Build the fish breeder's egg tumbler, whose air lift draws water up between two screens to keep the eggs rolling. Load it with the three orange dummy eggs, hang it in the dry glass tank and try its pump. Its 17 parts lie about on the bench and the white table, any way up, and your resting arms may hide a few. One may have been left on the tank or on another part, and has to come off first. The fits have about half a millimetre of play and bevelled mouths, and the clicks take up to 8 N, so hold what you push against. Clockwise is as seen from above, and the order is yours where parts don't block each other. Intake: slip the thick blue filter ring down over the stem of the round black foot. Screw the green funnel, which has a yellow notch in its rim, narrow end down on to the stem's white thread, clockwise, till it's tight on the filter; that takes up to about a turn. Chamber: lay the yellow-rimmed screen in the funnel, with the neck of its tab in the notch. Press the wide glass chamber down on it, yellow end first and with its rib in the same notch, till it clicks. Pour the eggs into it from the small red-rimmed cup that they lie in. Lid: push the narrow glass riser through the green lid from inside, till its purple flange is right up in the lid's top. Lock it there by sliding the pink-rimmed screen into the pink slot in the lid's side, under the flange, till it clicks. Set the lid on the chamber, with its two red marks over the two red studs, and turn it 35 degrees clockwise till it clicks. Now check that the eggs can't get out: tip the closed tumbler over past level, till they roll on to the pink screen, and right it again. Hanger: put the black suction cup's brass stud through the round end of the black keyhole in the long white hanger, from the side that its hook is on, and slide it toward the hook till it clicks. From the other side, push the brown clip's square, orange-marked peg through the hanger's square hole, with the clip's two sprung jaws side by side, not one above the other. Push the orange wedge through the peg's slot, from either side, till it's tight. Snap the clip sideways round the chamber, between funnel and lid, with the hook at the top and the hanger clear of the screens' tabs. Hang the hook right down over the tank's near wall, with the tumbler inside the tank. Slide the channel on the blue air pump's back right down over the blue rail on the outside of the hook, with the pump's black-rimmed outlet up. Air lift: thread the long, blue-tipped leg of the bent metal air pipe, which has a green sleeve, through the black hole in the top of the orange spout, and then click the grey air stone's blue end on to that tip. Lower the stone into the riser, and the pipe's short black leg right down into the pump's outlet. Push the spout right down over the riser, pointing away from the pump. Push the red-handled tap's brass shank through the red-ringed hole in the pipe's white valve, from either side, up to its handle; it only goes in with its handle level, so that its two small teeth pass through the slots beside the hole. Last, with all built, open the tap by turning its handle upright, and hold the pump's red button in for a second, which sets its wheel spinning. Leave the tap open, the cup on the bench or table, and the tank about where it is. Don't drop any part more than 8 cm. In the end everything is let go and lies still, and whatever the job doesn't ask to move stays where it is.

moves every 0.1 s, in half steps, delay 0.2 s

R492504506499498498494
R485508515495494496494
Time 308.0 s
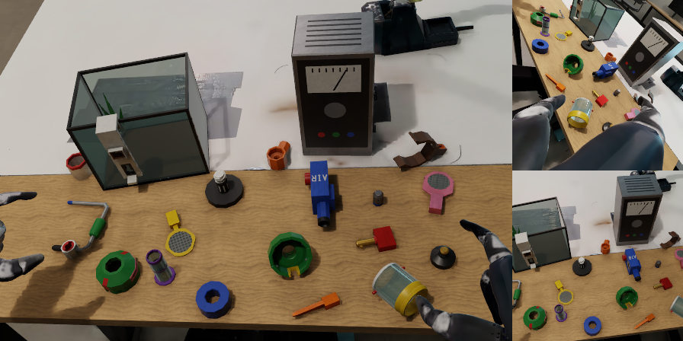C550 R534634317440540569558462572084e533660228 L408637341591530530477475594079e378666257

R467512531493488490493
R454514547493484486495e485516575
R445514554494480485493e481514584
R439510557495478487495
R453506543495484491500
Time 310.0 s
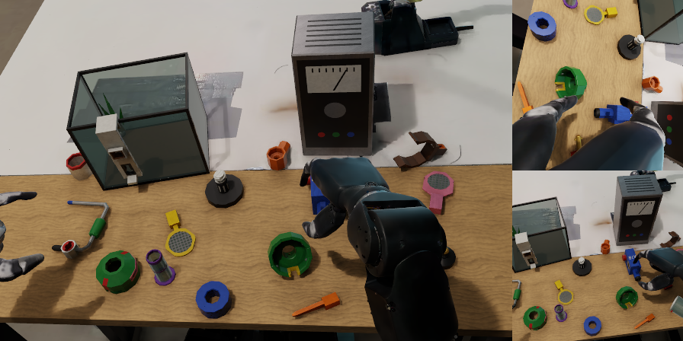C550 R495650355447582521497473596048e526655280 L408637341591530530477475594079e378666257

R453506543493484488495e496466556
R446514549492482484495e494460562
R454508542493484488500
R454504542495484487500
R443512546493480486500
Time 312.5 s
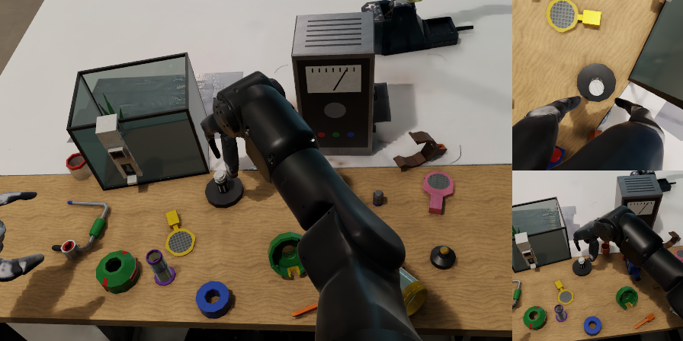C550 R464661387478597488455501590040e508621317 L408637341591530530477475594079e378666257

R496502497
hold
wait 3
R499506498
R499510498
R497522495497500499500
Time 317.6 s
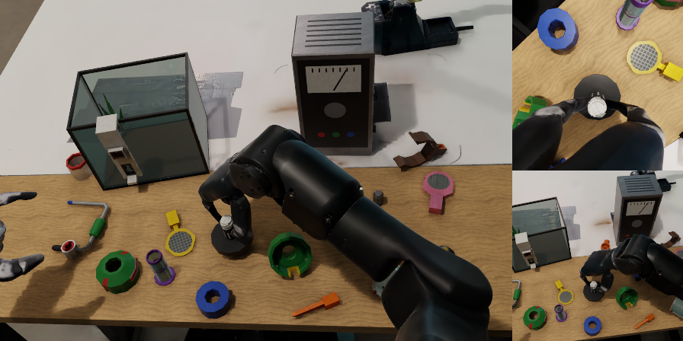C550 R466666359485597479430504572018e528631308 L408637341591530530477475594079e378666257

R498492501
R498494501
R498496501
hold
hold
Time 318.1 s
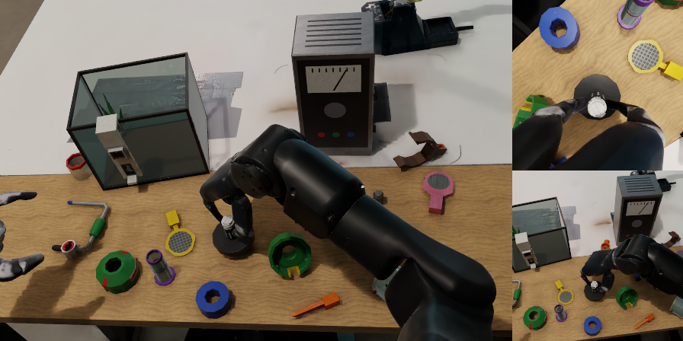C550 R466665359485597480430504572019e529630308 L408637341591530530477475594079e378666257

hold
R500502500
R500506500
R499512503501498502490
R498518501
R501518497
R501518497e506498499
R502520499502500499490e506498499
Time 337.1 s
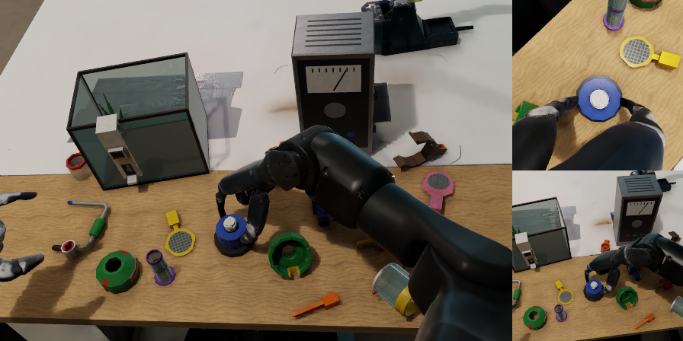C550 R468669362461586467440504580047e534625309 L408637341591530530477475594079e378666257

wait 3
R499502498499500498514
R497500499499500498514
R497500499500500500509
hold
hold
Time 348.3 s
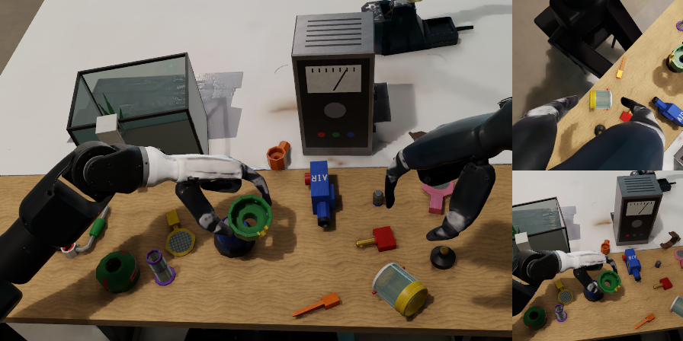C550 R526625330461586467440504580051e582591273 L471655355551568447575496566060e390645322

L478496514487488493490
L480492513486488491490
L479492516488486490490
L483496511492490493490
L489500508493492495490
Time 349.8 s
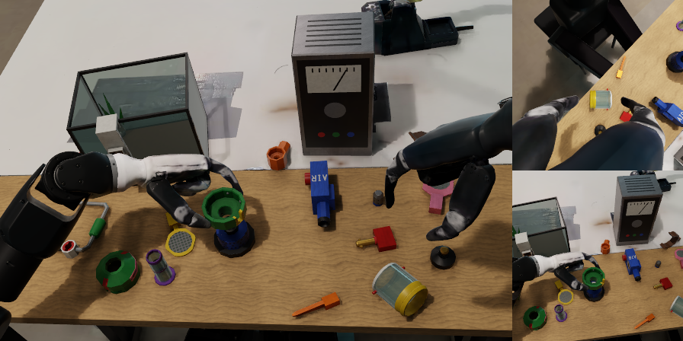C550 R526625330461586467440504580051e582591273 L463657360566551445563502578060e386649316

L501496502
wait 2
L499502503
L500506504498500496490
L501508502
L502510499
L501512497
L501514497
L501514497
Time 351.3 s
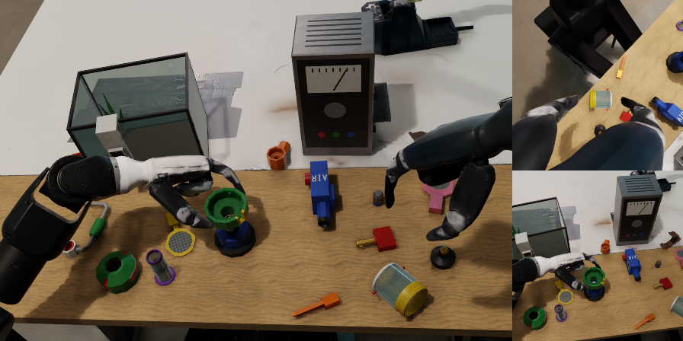C550 R526625330461586467440504580051e582591273 L464658360568550445563499578060e387650315

L496512497
L498512496
L498510496
L498510496
L499510498
L498510496
L498510496
L498510496
L498510496
L498510496
L499510498
L498504496
L497498495
L495498491
L496498488
L502498490
L505494497
L507492505
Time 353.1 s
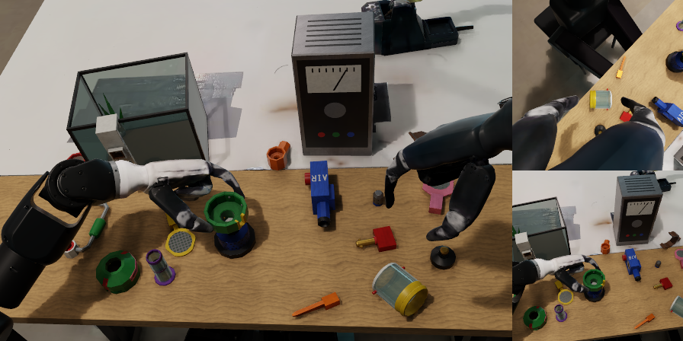C550 R526625330461586467440504580051e582591273 L463660359568549445562502578060e387651314

L507492510
L504490512
L499486512
L496486509
L491486505
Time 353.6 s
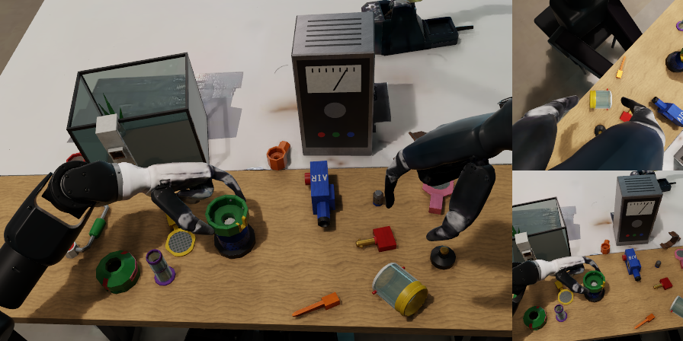C550 R526625330461586467440504580051e582591273 L464661360567549445562503578060e387651314

L493486499
L493486495
L501488493
L503492492
L509492495
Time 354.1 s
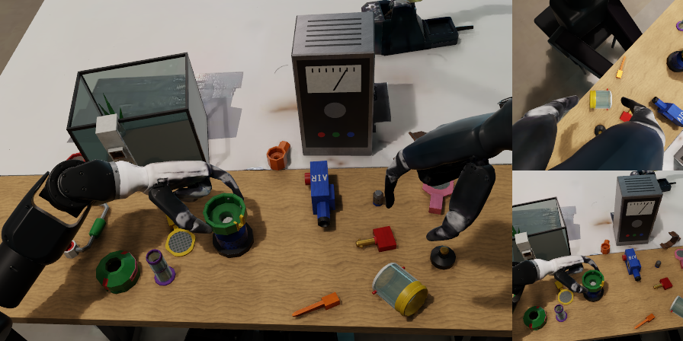C550 R526625330461586467440504580051e582591273 L463660360567550445562502578060e387651314

L511490499
L512490505
L509490509
L504490512
L499490512
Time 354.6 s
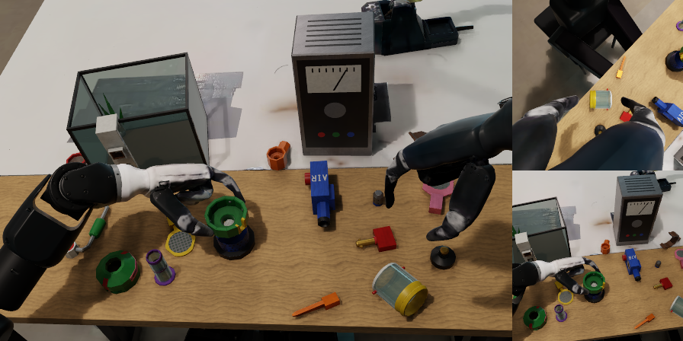C550 R526625330461586467440504580051e582591273 L464661359567549445562503578060e387651314

L496490509
L491490505
L491492500
L491492496
L499490498
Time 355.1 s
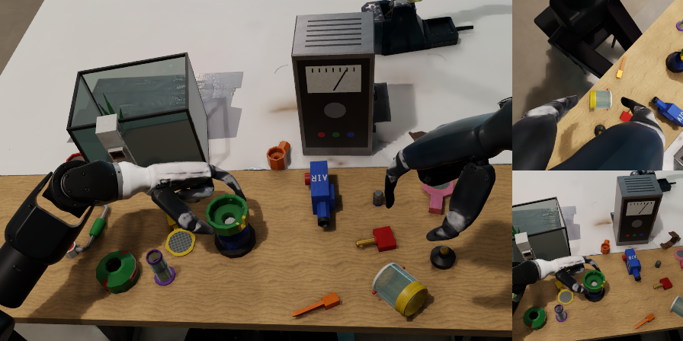C550 R526625330461586467440504580051e582591273 L463661360567549444563503578060e387651315

L505492502
L505490502
L504490503
L504490503
L504490503
L504490503
L504490503
L503492501
L503494501
L501496502
L500496500
L500496500
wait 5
L500500500
L500502500497500499490
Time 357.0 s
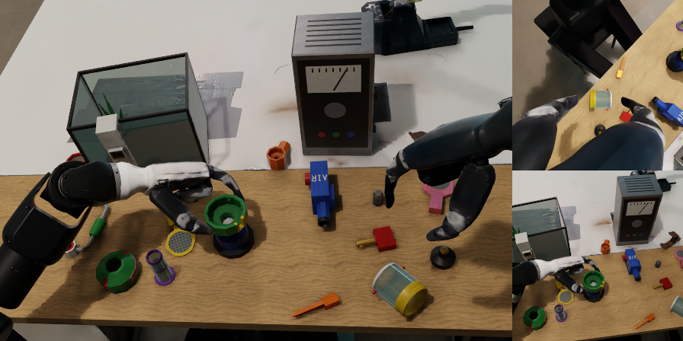C550 R526625330461586467440504580051e582591273 L463661360567549445563502578060e387651314

L498504501
L499506503496500497490
L498504501
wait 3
L500502500499500498517
L500502500499500498517
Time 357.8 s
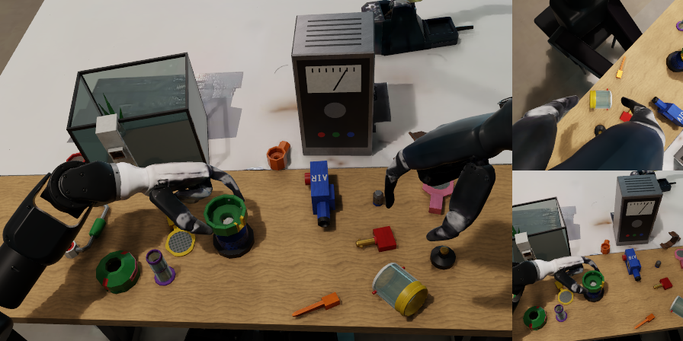C550 R526625330461586467440504580051e582591273 L463661360567548444563503578060e387651314

L502502499498500501511
hold
hold
hold
hold
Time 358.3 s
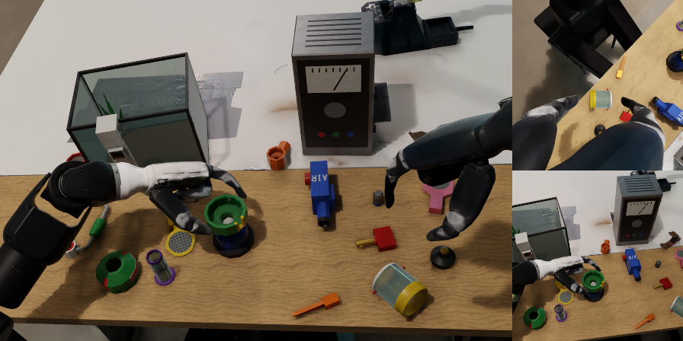C550 R526625330461586467440504580051e582591273 L463661360568548444563502578068e387650315

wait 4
R496504502504498498500 L495494503
R491508505507496496500 L492488506
R480516508518492495500 L484478513
R470524511526488493500 L476470519503500501500
R463530508529484494500 L476470519511498508500
R459532508530482493500 L482474514514500513500
R457534509530482493500 L491482505519502519505
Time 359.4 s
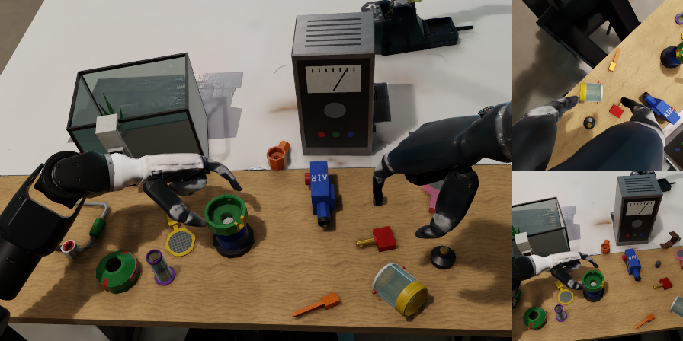C550 R523628333468592479436495576051e582593273 L461657362567549444563503578068e386649317

R456534507530482493500 L498490501522500525505
R456534507531482495500 L502492495524502524505
R456534507531482495500 L503492494524502524505
R456536507529482494500 L502494495524502524505
R454538506529482494500 L502494495524502524500
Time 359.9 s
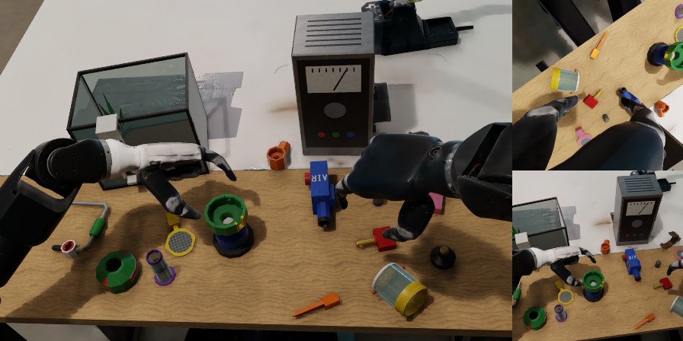C550 R513635337478597507423479560051e580602274 L460654363556570456562500579072e384644321

R454538506530482493500 L502494495521502523500
R453538505529480494500 L503494494519502519500
R453538505529480494500 L503494496515502515500e514500504
R454538504529482496500e484536504 L499496498510502511500e515506499
R454540502528482497500e484532504 L503496496
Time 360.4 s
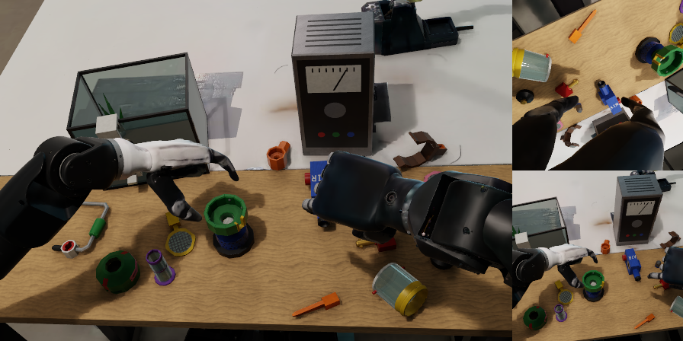C550 R504643341484593534413471539051e576613276 L460654362540586469562499578073e384642324

R458538506529484494500 L503498496
R457536509530484493500
R455536510529484494500
R456538507529484494500e475536509
R457538509529484494500e475534509 Le510512493
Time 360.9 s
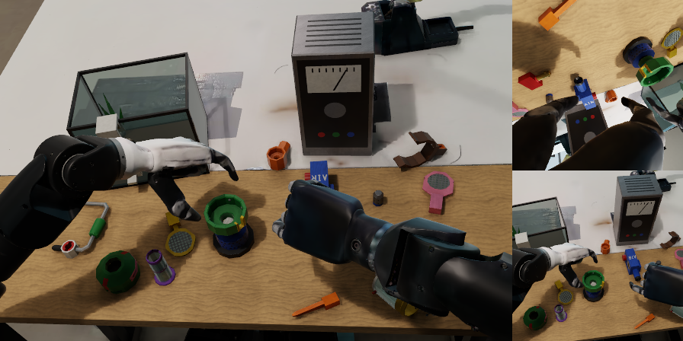C550 R494651343484580557406470515051e571622276 L461653361539587470563498578073e386642324

R457538509529482494500 Le511512492
R456536512531484495500
R458538511530484493500 L498506496
R457538509529484494500 L497504499
R456536512529484494500
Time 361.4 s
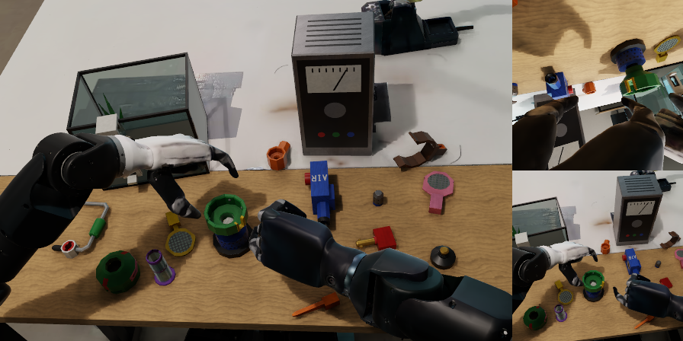C550 R485659347479561576403476492051e565630278 L461652362539587471563497578073e387643323

R456536512530484493500
R458534511529486494500
R464530510523488497500
R470524507519490497500
R476520506514492497500
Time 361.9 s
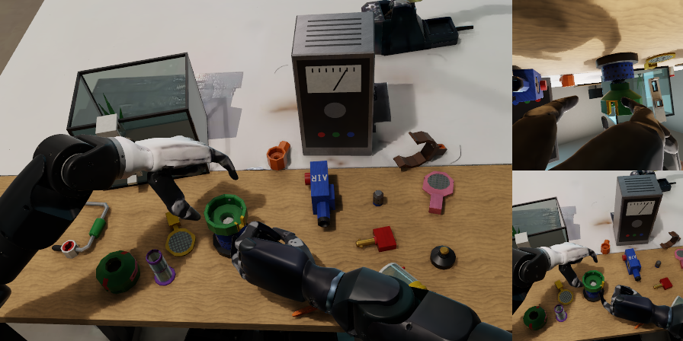C550 R477666351471540587404488474051e557638280 L461653361539587471563498577073e387643323

R480516504512492498500e471530493
R481514503512494498500e471530488 Le509506495
R486514503509496500500 Le509508495
R485514501507496501500
R486510503508496498500
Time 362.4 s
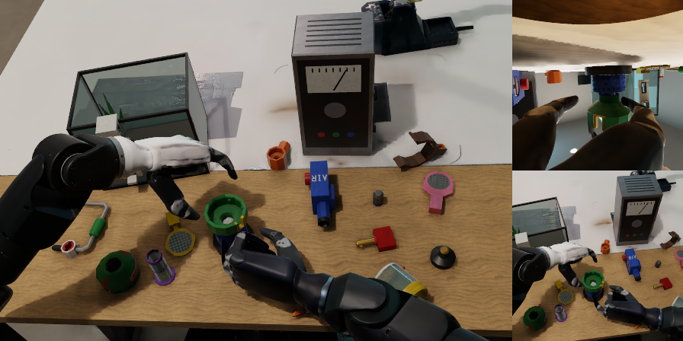C550 R473670352467531589406494467051e550643280 L461653361539587471563497577073e388644322

R485510501510494497500e475524491
R489506501506496499500e476524485
R496506500
R498506496
R499504498
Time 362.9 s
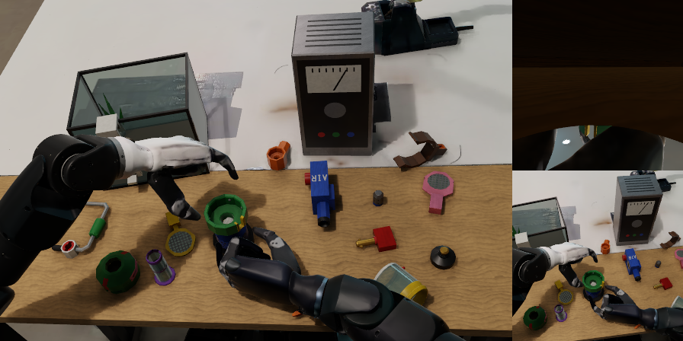C550 R471672353464526590407498464052e546646280 L461653361539587471563497577073e388644322

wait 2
R497504504
R496504509
R490504519
R486502525
R487496523e474510507
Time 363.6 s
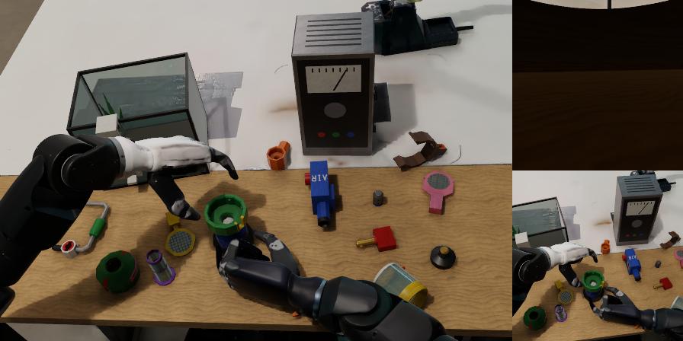C550 R471674354465528589407498464052e545647280 L461653361539587471563497577073e388644322

R490492519e477510503
R492496515
R495504507
R497500504
R498498501503500501460
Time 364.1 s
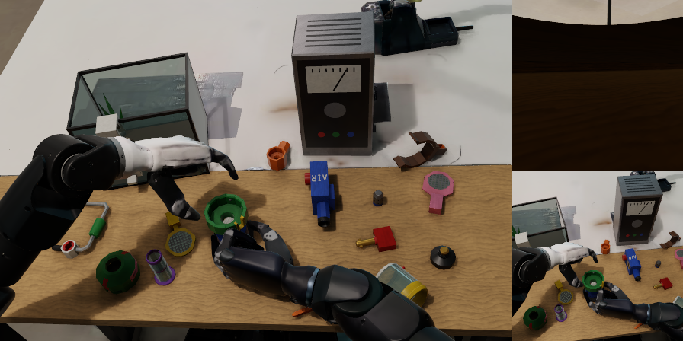C550 R469674358465526590407498464052e541648282 L461653361539587471563497577073e388644322

R498498501503500501460
R499498503501500502460
R501496502501500502460
R500498500501500502460
R500502500
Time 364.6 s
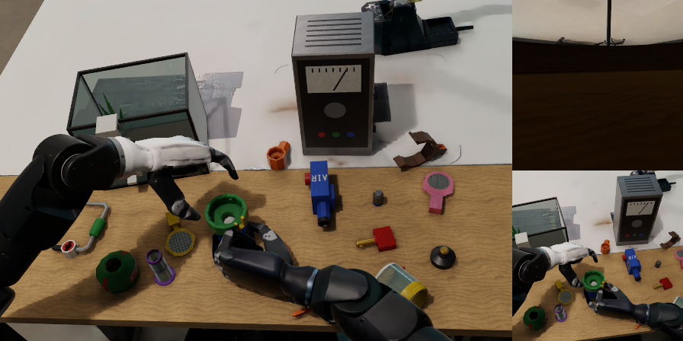C550 R468674358464526590407498464047e540649282 L461653361539587471563497577073e388644322

R502506499
R504510498
R504514498
R506520499
R507524496
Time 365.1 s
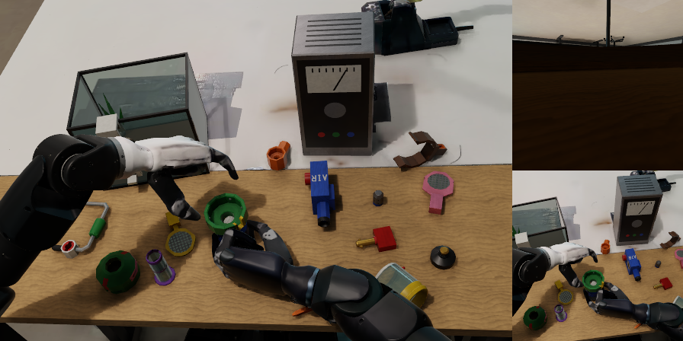C550 R468673359464524590407497463047e540649282 L461653361539587471563497577073e388644322

R507526496495502496490
R507528496494502497490e493510488
R508528494494502497490e493510488
R508528494494502497490
R507530492494502497490
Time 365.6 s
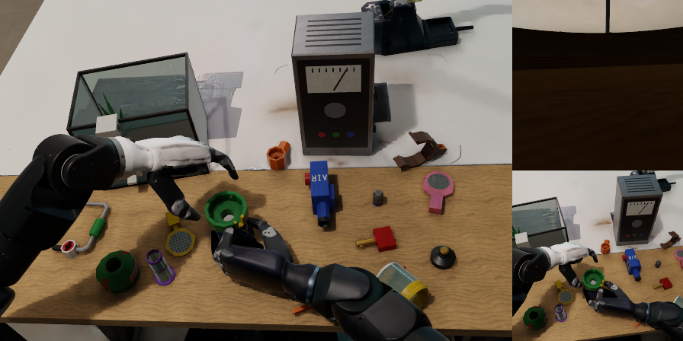C550 R468672359463522590407497463047e539649282 L461653361539587471563497577073e388644322

R507530492494502497490
R507528492495502496490
R507528492495502496490
R506528490494500497490
R506528490494500497490
R507528492494502497490
R507530492494502497490
R507530492494502497490
R507528492494502497490 L502504499500498500500
R507528492494502497490 L504508498500496500500
R507530492494502497490 L509520495497492499500
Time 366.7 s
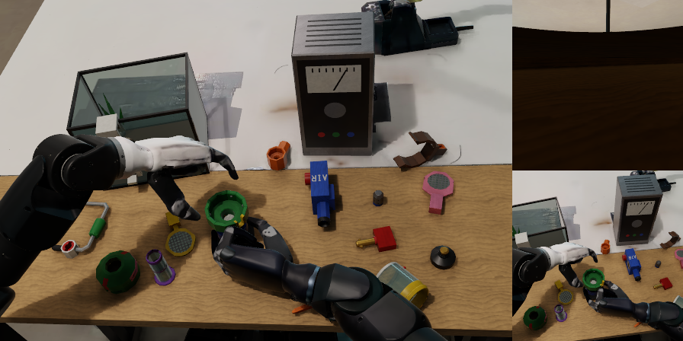C550 R468672359463522590407497463047e538650281 L461653362539587471563497577073e388644322

R507528492494502497490 L512526496497490499500
R506528490494502497490 L511520494499494498500
R506530490494500497490 L509516495499492498500e522524477
R506530490494500497490 L507516496500488500500e529528473
R507528492494502497490 L511518490496490497500
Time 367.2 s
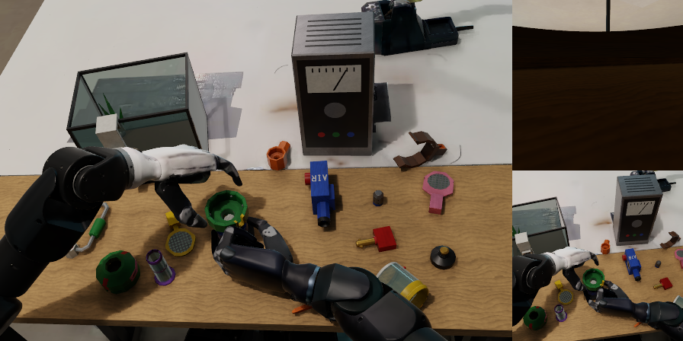C550 R468672359463522590407497463047e538650281 L462657362541588475557497582074e391648319

R507528492494502497490 L511512490496494497500
R507530492494502497490 L505508497499486498500
R507530492494502497490 L505504497500478500500e542528469
R507530492494502497490 L507504492497482499500e549530465
R507530492494502497490 L514500488497488495500
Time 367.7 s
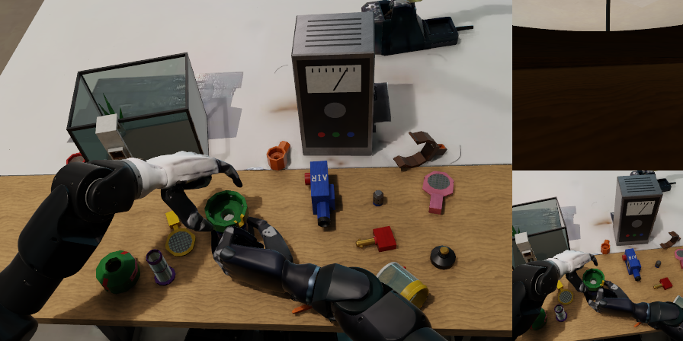C550 R468672359463521590407497463047e538650281 L463660362542588480546498589074e396652314

R507530492494502497490 L506498495498494496460
R506530490494502497490 L503498496499498498460
R506530490494500497490 L500500500499500498460e508504494
R506530490494500497490 L501500502500500500460
R507530492494502497490 L501500502500498500460
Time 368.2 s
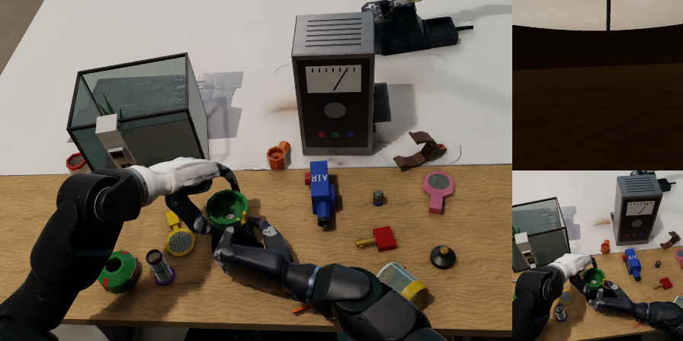C550 R468672359463521591407497463047e538650281 L464660360545587481542498591062e401655311

R507530492494502497490 L499500503500516500490
R507530492493502495490 L498500505502534499490
R507530492493502495490 L497504504500540500490
R506530490494500497490 L497502506499540503490
R503528489494500497490 L497502506499540503490
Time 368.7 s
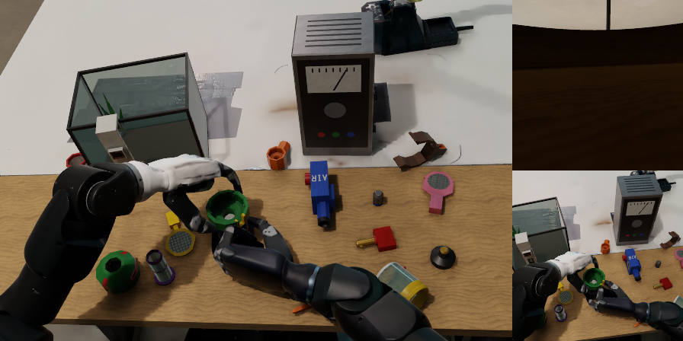C550 R469672360463522590407496463047e538650281 L464660360542587474557497582062e398653313

R506528490494502497490 L496502505499542503490
R506528490494502497490 L498500505501540502490e465450550
R505528488494500497490 L499500507501540502490e467444553
R505530488494500497490 L496502505500542504490
R506528490494500497490 L497500506502542504490
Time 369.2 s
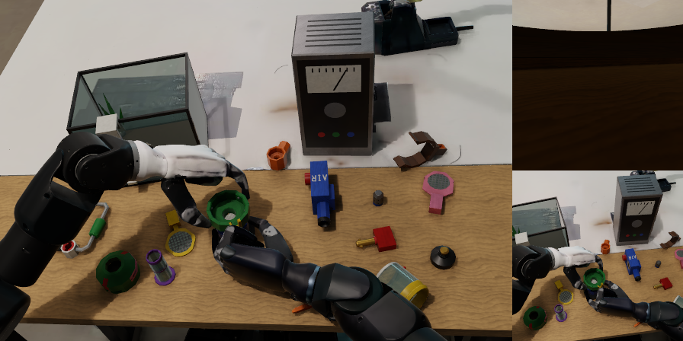C550 R469672360464522591407496464048e538650281 L464660361532587461581497559062e393646321

R506528490494500497490 L497500506501524502490
R506528490495500496490 L498500505499506503490e492478515
R503528489495500496490 L498500501501502502521e489486510
R504528491495500496490 L496502500501502502521
R506528490494500497490 L498500501500500500514
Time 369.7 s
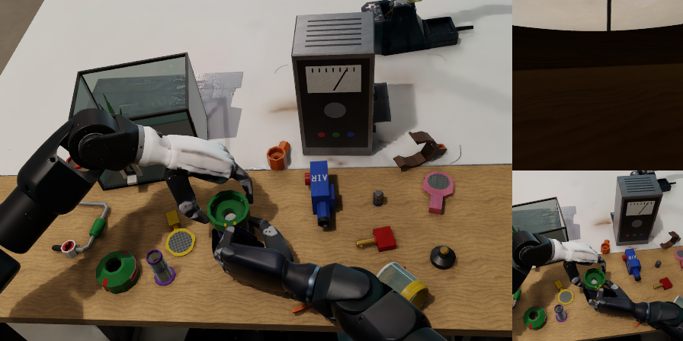C550 R469672360464522591407496464048e538650281 L464660362521587455592498540062e391638329

R506530490494502497490 L499498503500500500505
R506530490494502497490
R506530490493500495490
R505530488493500495490
R506530490494500497490
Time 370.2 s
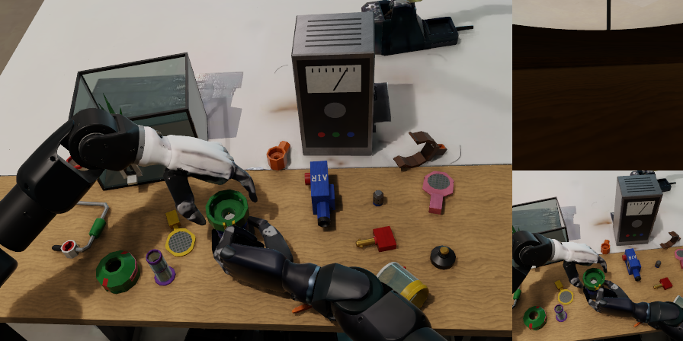C550 R468672359463522590407496463048e538650281 L463661362520587455592499540073e391637329

R503530489494500497490
R504528491494502497490
R507530492494502497490
R506530490493500495490
R506530490494500497490
R506530490494502497490
R506528490494502497490
R506530490493500495490
R506530490493500495490
R504530491494500497490
R504528491494500497490
R507528492494502497490
R507530492494502497490
R506530490494502497490
R506530490494502497490 L499500498500492500500
R506530490494500497490 L499500498500484500500
R506530490494500497490 L498504496502480499500
R507530492494502497490 L498506496500478500500e477510487
R507530492493502495490 L499506494500470500500e477514483
R507530492493502495490 L495504496501464502500
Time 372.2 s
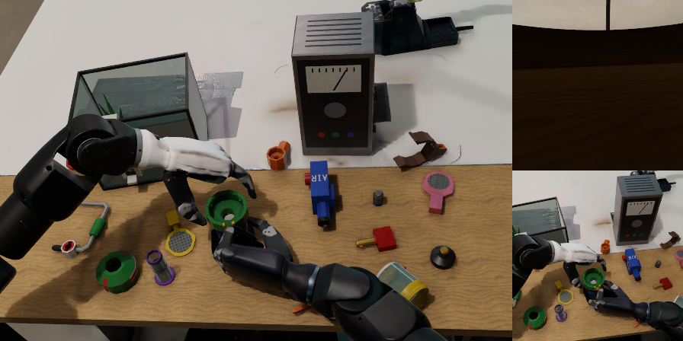C550 R468672359463521590407496463048e538650282 L464660362527587458586498552073e389640326

R506530490494502497490 L499506489500462500500
R506530490494500497490 L502508487499462498500
R506530490494500497490 L506506486499462498500
R507530492494502497490 L506504486497462499500
R507530492493502495490 L507500487499462498500
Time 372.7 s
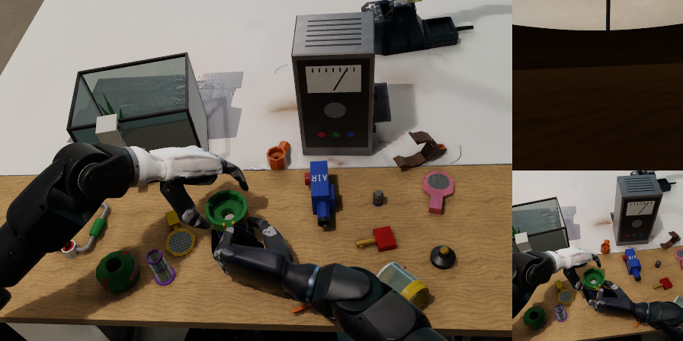C550 R468672359463521590407496463048e538650282 L463660362539587472562498579073e390646320

R507530492493502495490 L508496489499462498500e599570425
R506530490494502497490 L518500482494478492460
R506530490494500497490 L521502480494496492460
R505530488493500495490 L508500494498500496460
R505530488493500495490 L504500495499500498460
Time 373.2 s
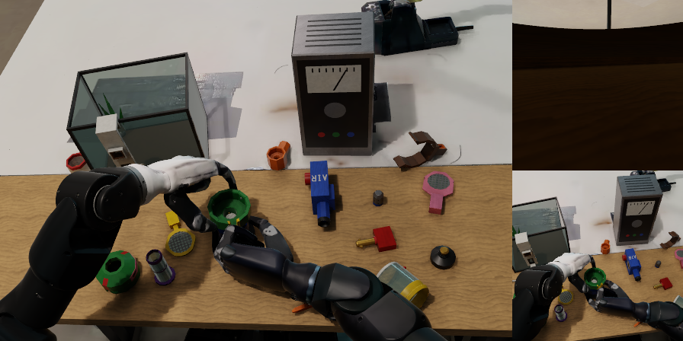C550 R469672360464521591407496464048e538650281 L464660361545587481541498591059e400655311

R503530489494500497490 L504500495500500500460
R503528489494500497490 L504502498500518500490
R503528489494500497490 L503502501500534500490
R505528488495500496490 L501502502498540501490
R505528488495500496490 L500504500498542501490
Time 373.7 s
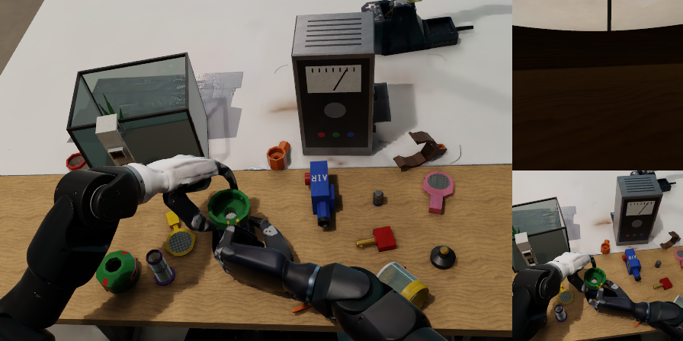C550 R469672360464522591407496464048e538650281 L464660361544587477551497586059e399654313

R505530488494500497490 L503502501500542500490
R503530489494500497490 L502502499498542501490
R503530489494500497490 L502502499499542503490e471452547
R505530488493500495490 L500502500499540503490e472446551
R505530488493500495490 L500502500500542504490
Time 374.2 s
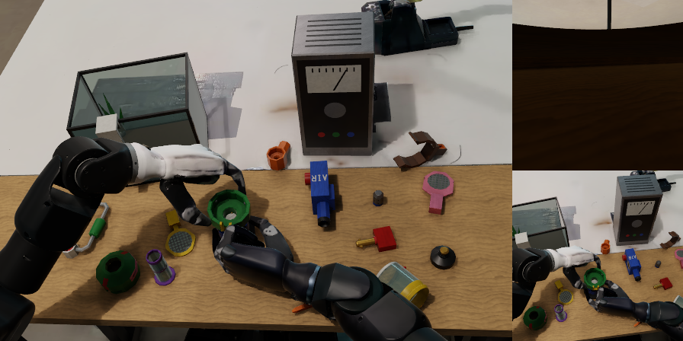C550 R469672360464521591407496464048e538650281 L463660362533587463578496562059e394646320

R505530488494500497490 L500502500500542504490
R503528489494500497490 L500504500499526503490
R503528489494500497490 L499504498499508503490e492478515
R504530491494500497490 L499504498499502503524e489486508
R506530490495500496490 L496506497499502503524
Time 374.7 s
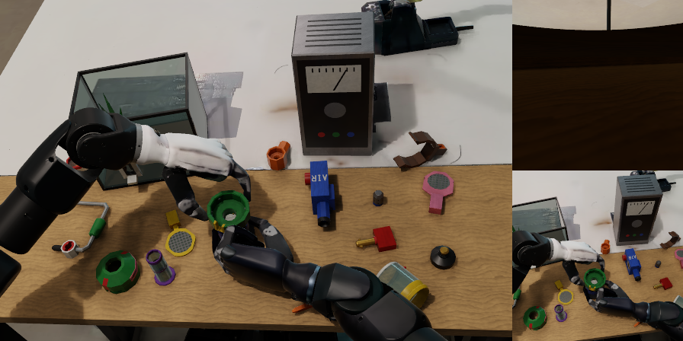C550 R469672360464522591407496463048e538650281 L463660363522587456591497541059e391638328

R506528490495502496490 L499504498499500503517
R507530492493502495490 L500500500501500502505
R505530488493500495490
R503530489493500495490
R503530489494500497490
